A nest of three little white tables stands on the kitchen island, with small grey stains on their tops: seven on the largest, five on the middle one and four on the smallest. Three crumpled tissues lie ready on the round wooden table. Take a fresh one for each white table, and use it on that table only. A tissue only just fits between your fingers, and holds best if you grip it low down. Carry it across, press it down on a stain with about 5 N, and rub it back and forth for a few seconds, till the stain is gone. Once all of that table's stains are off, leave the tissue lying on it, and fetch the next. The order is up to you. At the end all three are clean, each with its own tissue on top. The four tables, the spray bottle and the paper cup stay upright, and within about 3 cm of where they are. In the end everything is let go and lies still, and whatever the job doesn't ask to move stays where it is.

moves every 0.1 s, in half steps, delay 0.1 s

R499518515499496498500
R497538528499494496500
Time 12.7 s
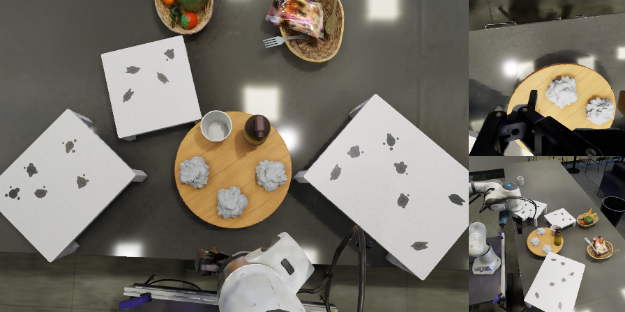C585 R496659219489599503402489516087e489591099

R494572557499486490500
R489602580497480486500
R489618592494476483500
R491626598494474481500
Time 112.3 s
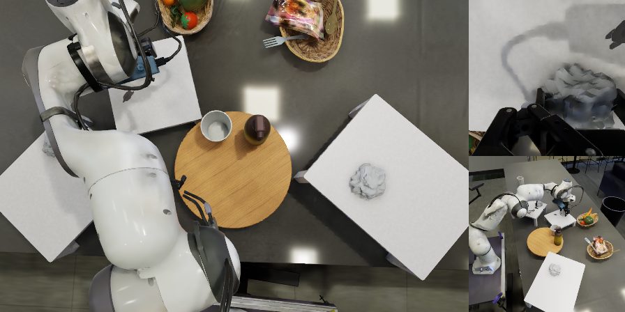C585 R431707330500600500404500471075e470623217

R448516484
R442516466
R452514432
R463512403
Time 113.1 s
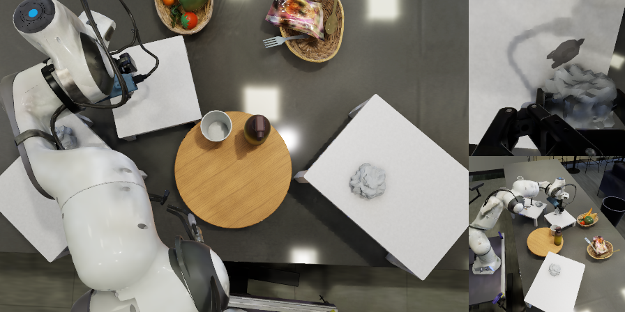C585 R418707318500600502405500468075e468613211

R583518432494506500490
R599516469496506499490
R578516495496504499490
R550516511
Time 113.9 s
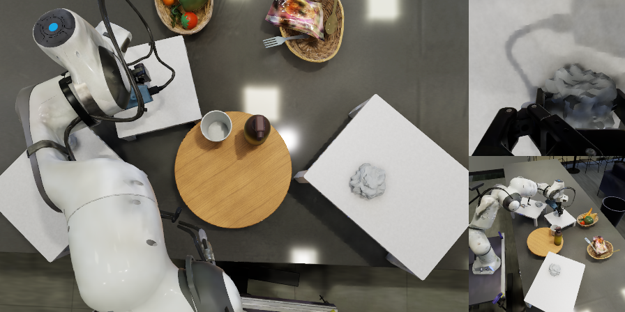C585 R425707314500600501405501469075e471607207

R478516453
R519516456496506501490
R558516479496506501490
R583516497496506501490
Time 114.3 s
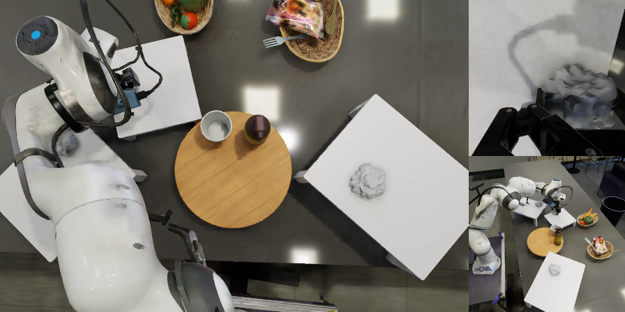C585 R422707311501600501405501468075e470606206

R571516510496506501490
R549516520
R499516504
R457516491
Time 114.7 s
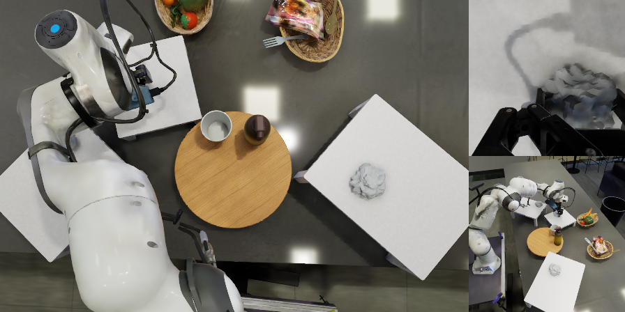C585 R429707314501600501404501470075e471606207

R442514471
R437516451
R475516451
R517516456
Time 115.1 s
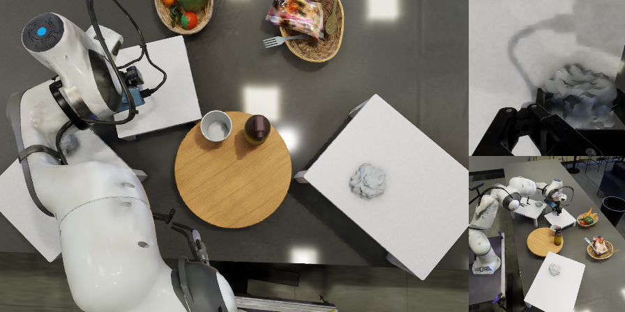C585 R421707312500600501405501469075e470607207

R556516479
R583514497
R571516510
R549516520
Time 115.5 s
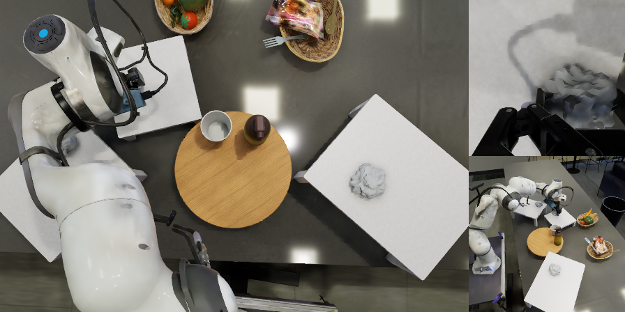C585 R427707313501600501405501470075e471606206

R499516504
R454516490
R440514472
R435516452
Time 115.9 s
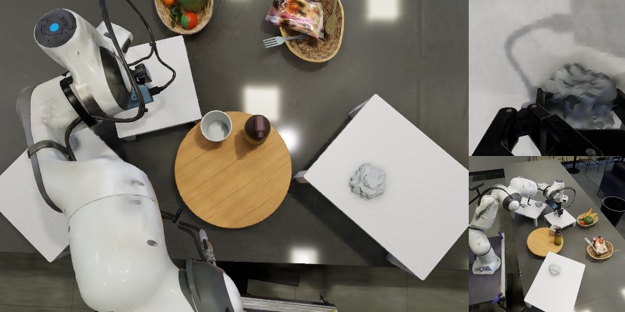C585 R426707314500600501405501469075e471606207

R475516451
R517516456
R559514480
R583514497
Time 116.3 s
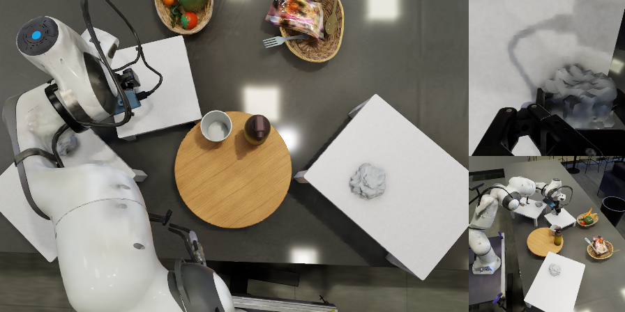C585 R422707311501600501405501469075e470606206

R602510515
R609506529
R609500535
R602496542
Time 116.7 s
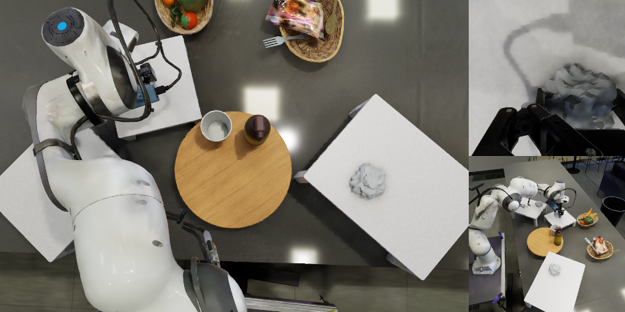C585 R435707316501600501405501470075e474606208

R571496529
R537496515
R509496503
R499496498
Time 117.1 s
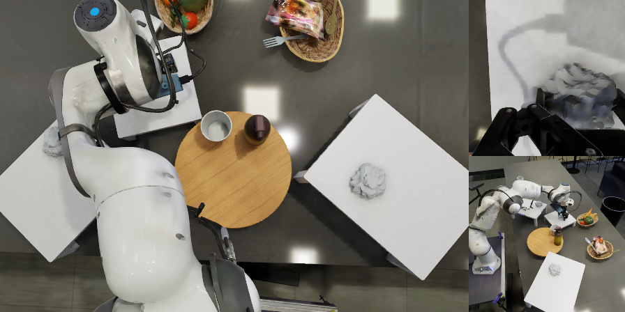C585 R444707320501600501404502471075e477607209

R499496496
R499496496
R499496498
R499496498
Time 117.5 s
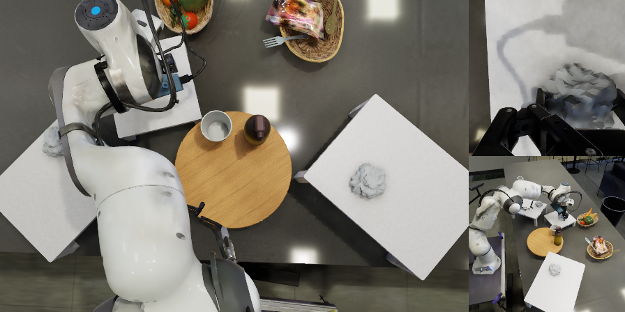C585 R444707320500600500404500471075e477607209

R500496500
R502496499
R502496499
hold
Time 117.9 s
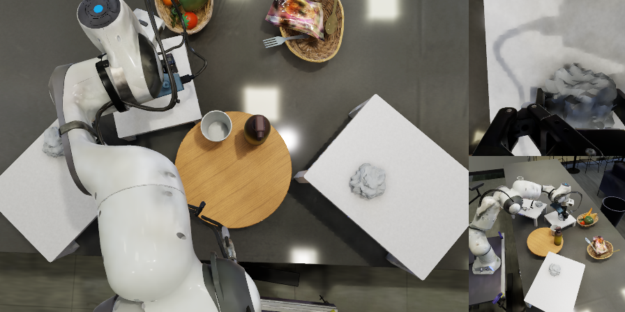C585 R444707320500600499404499471075e477607209

hold
R500492500502500499514
R500486500502500499513
R500466500502500499513
R502446499500500500508
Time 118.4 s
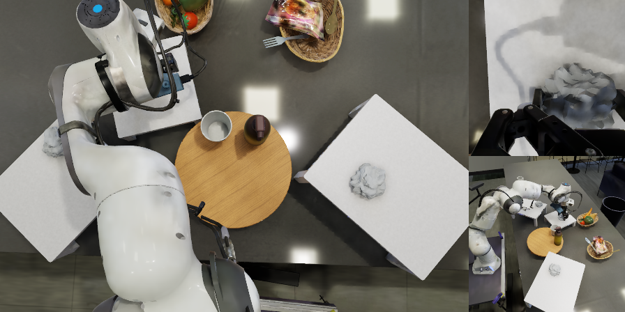C585 R444707320500600500404500471088e477607209

R503404497
R503368495
R503344495
R502334493
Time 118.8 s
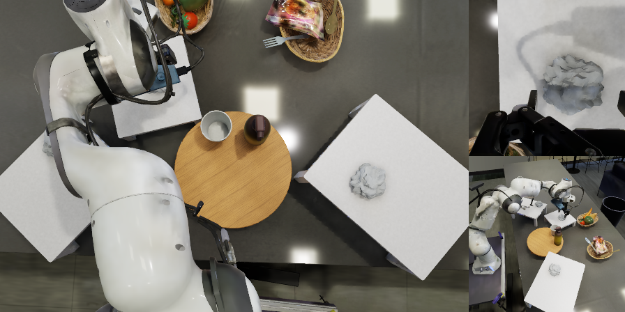C585 R444692321500600499404500471087e477605208

R503362495
R501392496
R502442499
R501476502
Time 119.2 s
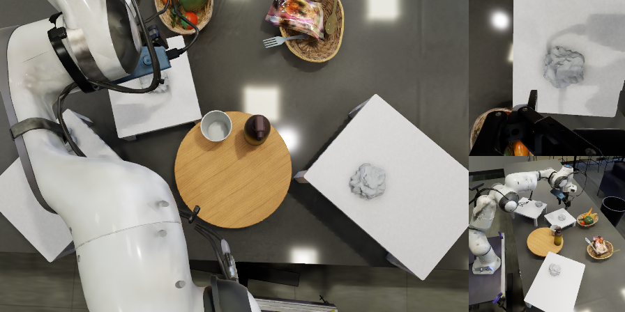C585 R444672320500600499404500470087e478602205

R503496501
R503502501
R503502503
R503502503
R503502503
R503500503
R503500503
R503500503
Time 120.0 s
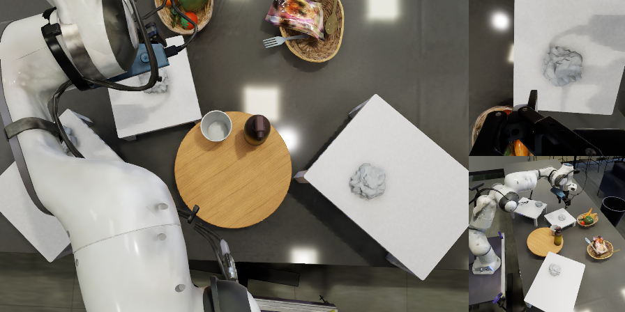C585 R444672320500600499404500471087e477602205

R503500503
hold
hold
hold
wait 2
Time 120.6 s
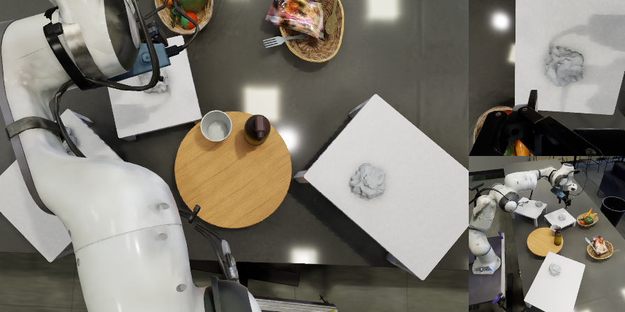C585 R444672320500600499404500471087e478602205

hold
hold
hold
hold
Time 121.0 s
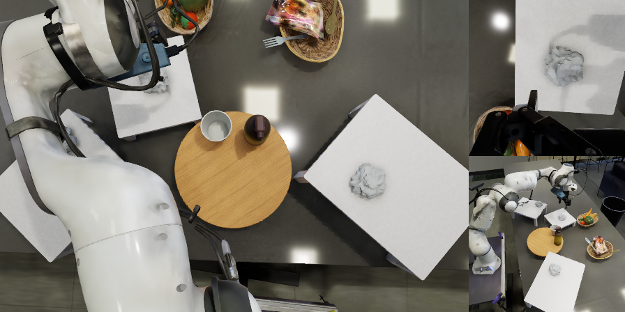C585 R444672320500600499404500471087e478602205

hold
hold
hold
hold
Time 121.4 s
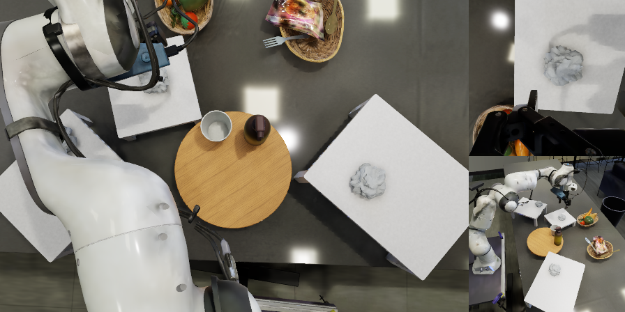C585 R444672320500600499404499471087e478602205

hold
hold
hold
hold
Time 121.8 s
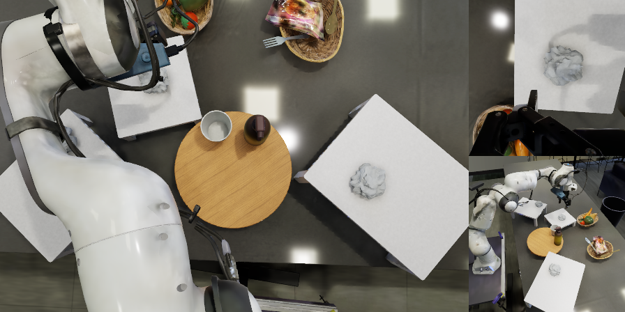C585 R444671320499600499404499471087e478602205

done
